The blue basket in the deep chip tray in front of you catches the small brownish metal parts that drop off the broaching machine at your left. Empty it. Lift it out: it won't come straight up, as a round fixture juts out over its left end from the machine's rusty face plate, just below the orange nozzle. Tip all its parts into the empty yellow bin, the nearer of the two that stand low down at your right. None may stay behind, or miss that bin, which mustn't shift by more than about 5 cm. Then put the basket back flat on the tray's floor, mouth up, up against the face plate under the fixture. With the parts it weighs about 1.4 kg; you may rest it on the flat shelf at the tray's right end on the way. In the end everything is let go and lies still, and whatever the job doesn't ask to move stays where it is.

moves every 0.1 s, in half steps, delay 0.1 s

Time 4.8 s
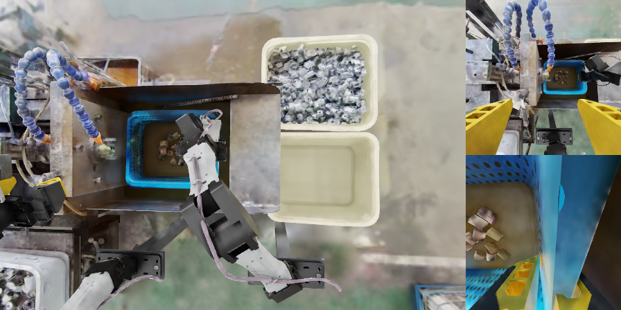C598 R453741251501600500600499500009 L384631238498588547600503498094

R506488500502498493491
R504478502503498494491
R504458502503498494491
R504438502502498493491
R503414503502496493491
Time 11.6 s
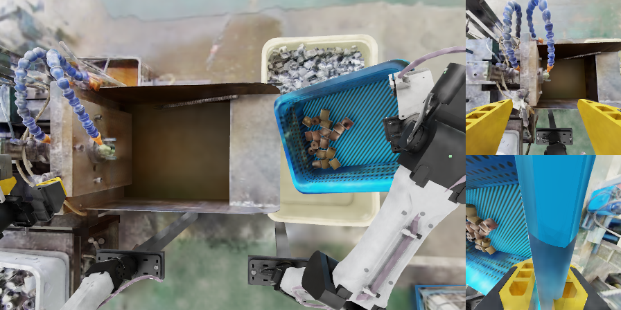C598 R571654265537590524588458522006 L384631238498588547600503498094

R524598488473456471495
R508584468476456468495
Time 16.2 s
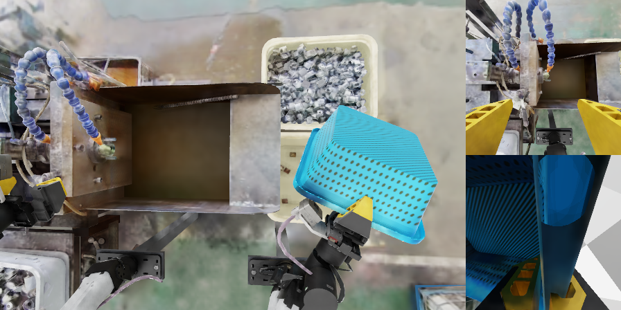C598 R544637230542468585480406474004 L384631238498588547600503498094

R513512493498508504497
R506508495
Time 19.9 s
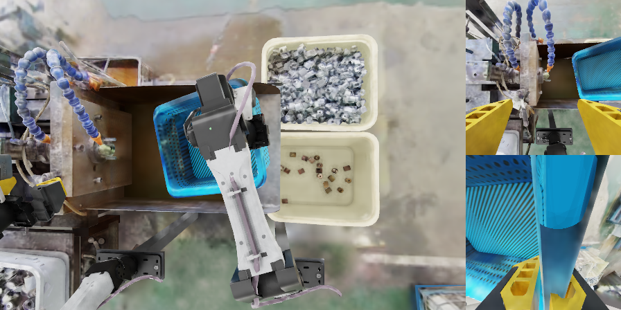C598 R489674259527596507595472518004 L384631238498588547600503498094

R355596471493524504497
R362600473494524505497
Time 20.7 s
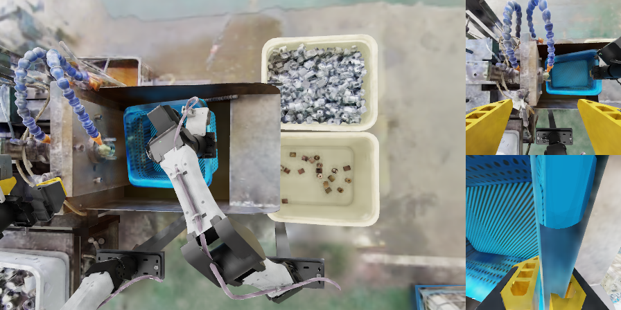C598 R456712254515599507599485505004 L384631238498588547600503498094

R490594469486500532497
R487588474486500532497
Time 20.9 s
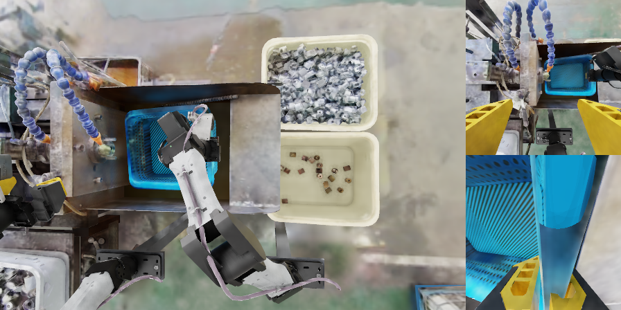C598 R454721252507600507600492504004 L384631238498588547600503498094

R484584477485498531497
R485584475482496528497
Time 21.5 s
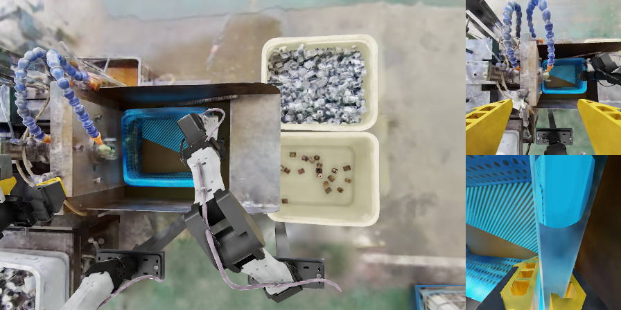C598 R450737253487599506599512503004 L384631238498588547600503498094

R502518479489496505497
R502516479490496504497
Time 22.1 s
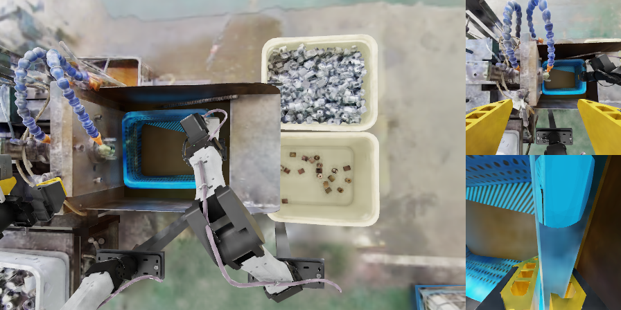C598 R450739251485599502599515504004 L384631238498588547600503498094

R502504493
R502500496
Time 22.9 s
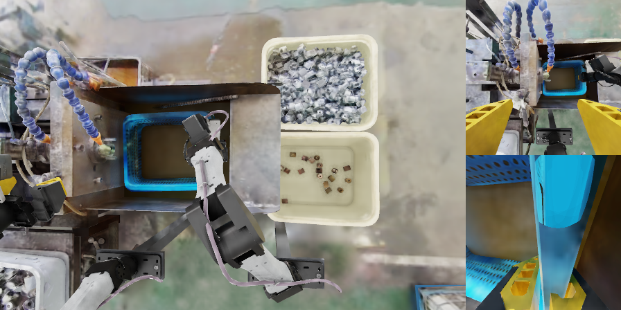C598 R450740250484599499599516504004 L384631238498588547600503498094

R463500513
R457502516506504500497
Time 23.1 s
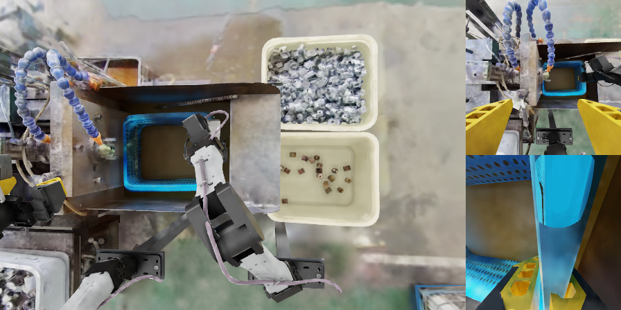C598 R450740249484599498599516503004 L384631238498588547600503498094

R451504515507504499497
R461504514507502499497
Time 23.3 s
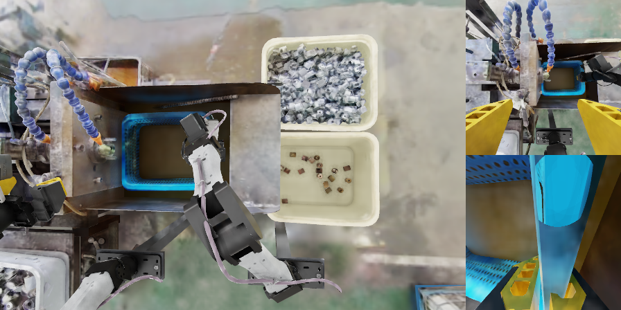C598 R448741250484599498599516503004 L384631238498588547600503498094

R470502512507502499497
R473502512507502499534
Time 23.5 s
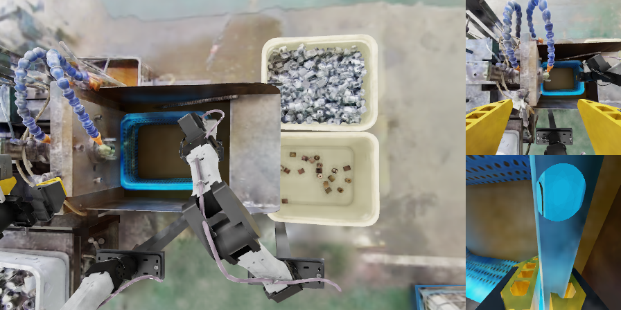C598 R447741250484599498599516502004 L384631238498588547600503498094

R471502510507502499534
R476502509507502499521
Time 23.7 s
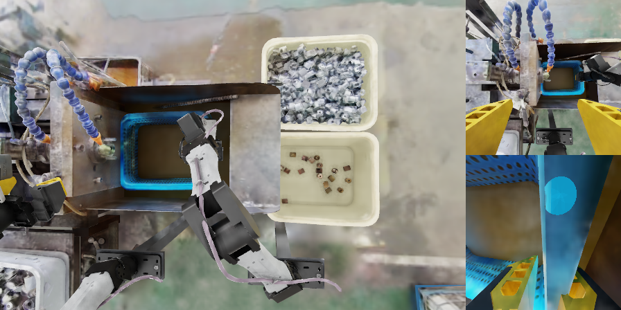C598 R446741250483599498599517502026 L384631238498588547600503498094

R486502508506502497500
R494502508504502496500
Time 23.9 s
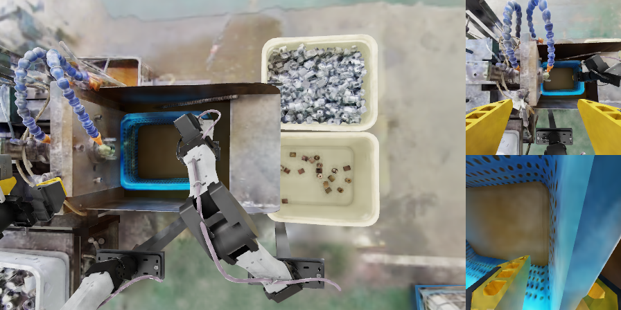C598 R444741251482598499598518502036 L384631238498588547600503498094

R501502507503502494500
R504486504
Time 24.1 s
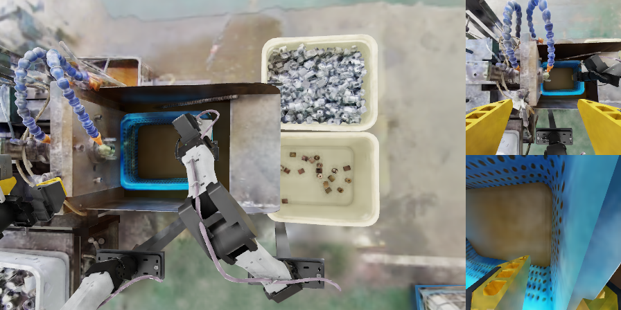C598 R443741251482598499598518502036 L384631238498588547600503498094

R508470503
R513440502
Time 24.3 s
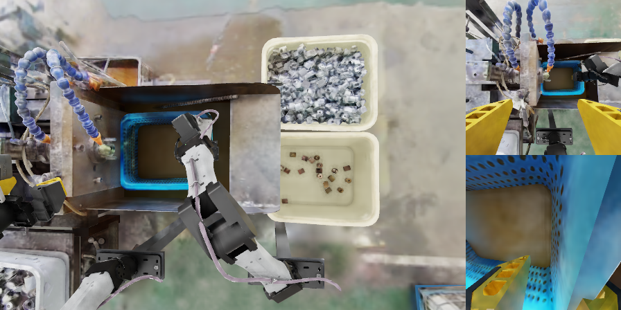C598 R443741251483599499599517501036 L384631238498588547600503498094

R515410508
R515372519510498502500
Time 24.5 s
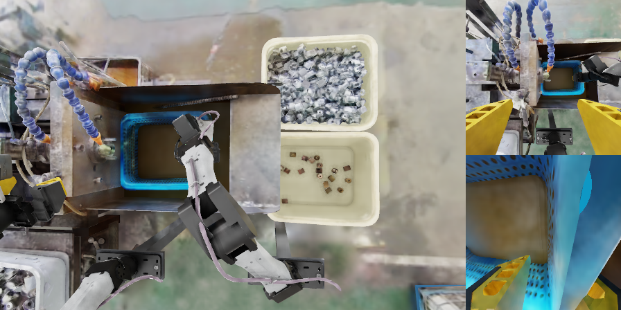C598 R445740248486599495599514501036 L384631238498588547600503498094

R515348527514498503500
R519342529514498500515
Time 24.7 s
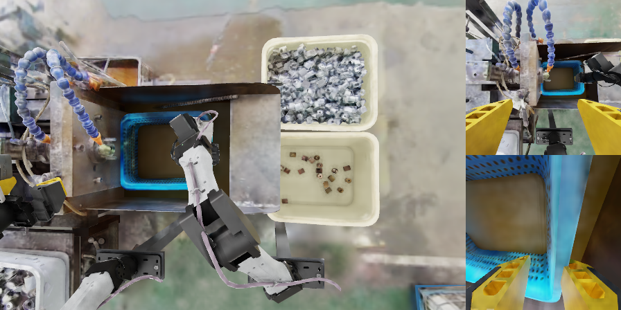C598 R446729247487599495599513501036 L384631238498588547600503498094

R525346529514498498515
R529362528514498495536
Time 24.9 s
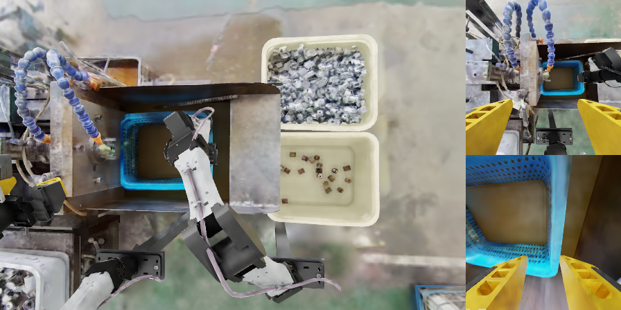C598 R447721248488599495599512501047 L384631238498588547600503498094

R529372528514498492530
R526394525513500493528
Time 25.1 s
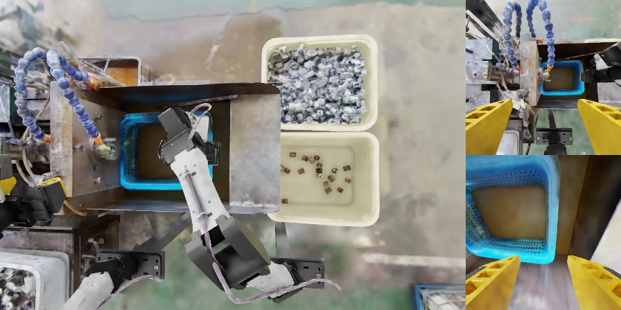C598 R448711248491599495600509502073 L384631238498588547600503498094

R523410522513500496514
R521434519513500499506
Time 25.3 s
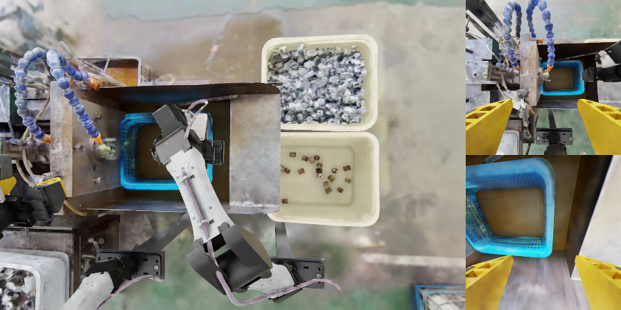C598 R449705249493600496600507502090 L384631238498588547600503498094

R518452516511500500500
R517462515510500502500
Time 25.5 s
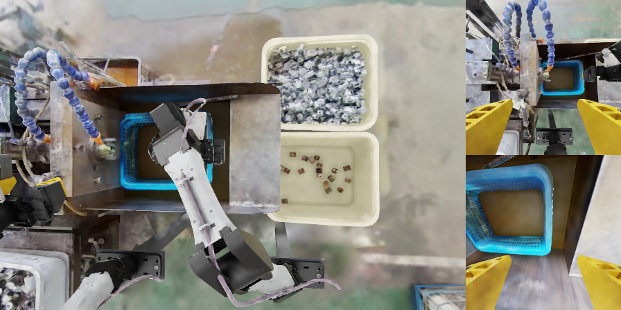C598 R449703250494600497600506502093 L384631238498588547600503498094

R515464513508500500500
R515464513508500500500
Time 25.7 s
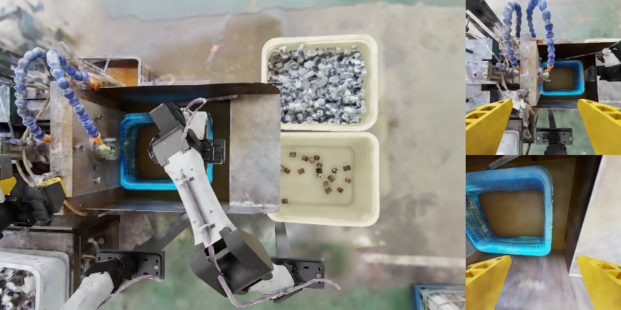C598 R450703250495600497600505502093 L384631238498588547600503498094

R515464513508500503500
R511470512508500503500
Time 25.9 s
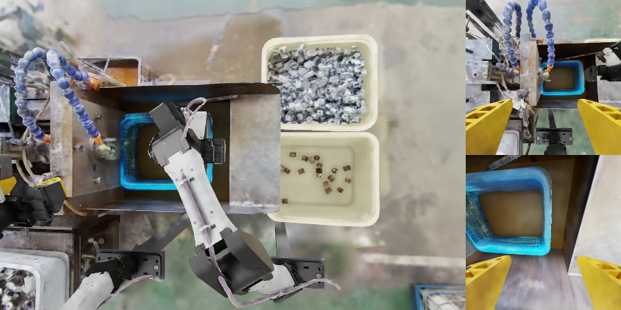C598 R450701250495600498600505502093 L384631238498588547600503498094

R508478506
R503492500
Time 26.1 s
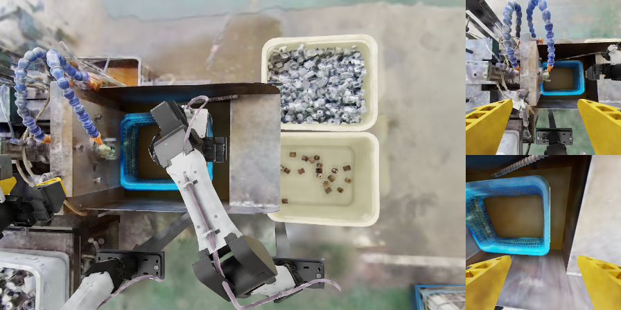C598 R451698252494600501600506502093 L384631238498588547600503498094

R502504496
R500506497
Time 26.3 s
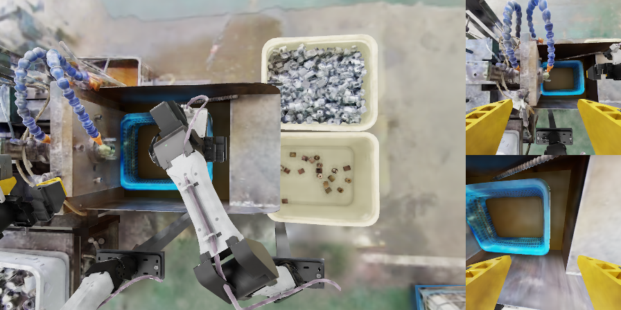C598 R451698252493600502600507502093 L384631238498588547600503498094

R500506497
R502506496
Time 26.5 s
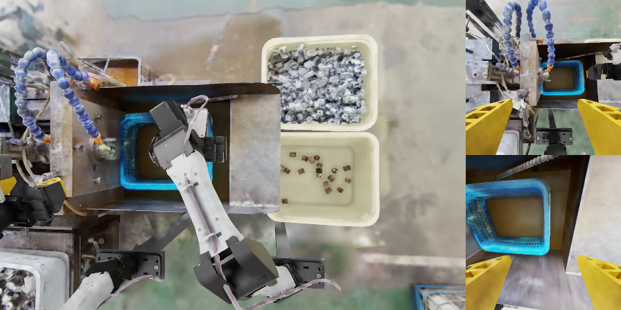C598 R451698252493600502600507502093 L384631238498588547600503498094

R502504496
R500504497
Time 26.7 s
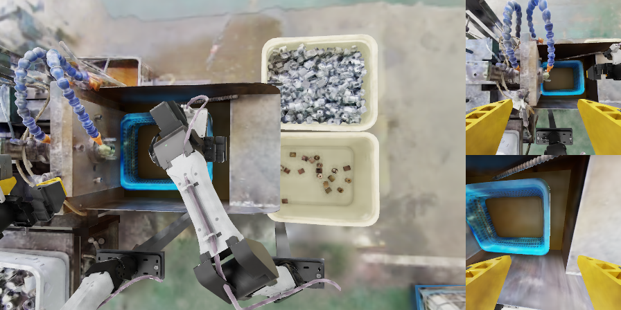C598 R451698252493600502600507502093 L384631238498588547600503498094

R500504497
R500504497
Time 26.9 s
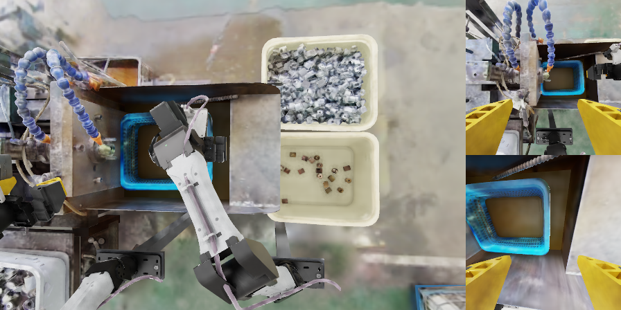C598 R451698252493600502600507502093 L384631238498588547600503498094

R500504497
R500504497
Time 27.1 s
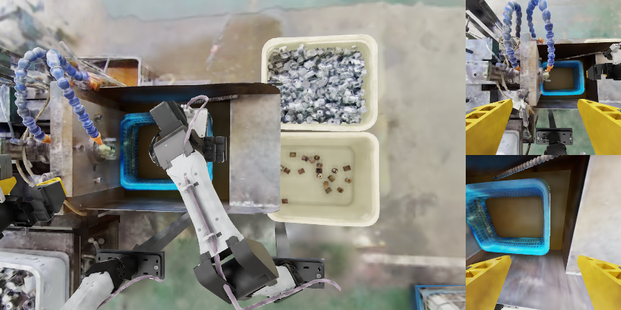C598 R451698252493600502600507502093 L384631238498588547600503498094

R500504497
R500504497
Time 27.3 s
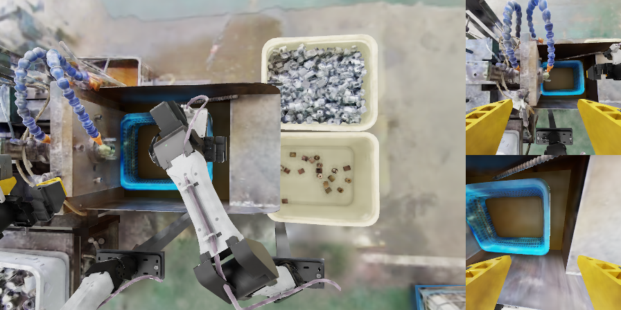C598 R451698252493600502600507502093 L384631238498588547600503498094

R500504497
R501504499
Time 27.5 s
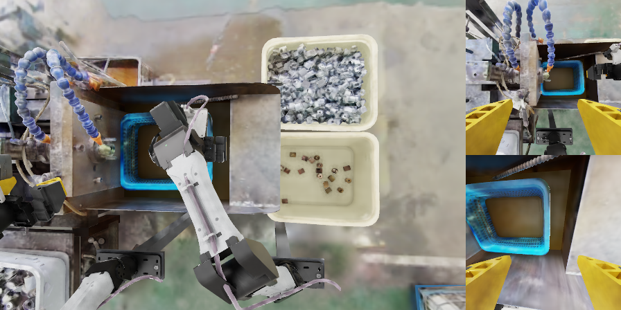C598 R451698252493600501600507502093 L384631238498588547600503498094

R501504499
R500504497
R500504497
R500504497
R501504499
R500504497
done
